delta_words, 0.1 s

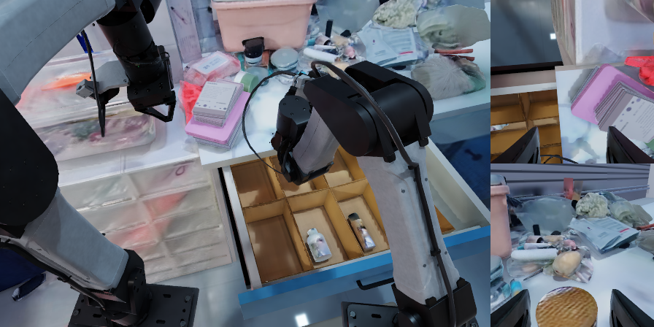R 153 474 561, 51 -5 86, 86 3 -51, 54. L -165 375 411, 3 99 15, -22 -14 97, 46. Camera 567, -4 80 59, 100 5 0

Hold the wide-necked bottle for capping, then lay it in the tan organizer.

R left 2 down 16 near 1 tipnear 2 ccw 1 open 7 L right 0 tipaway 0 open 1
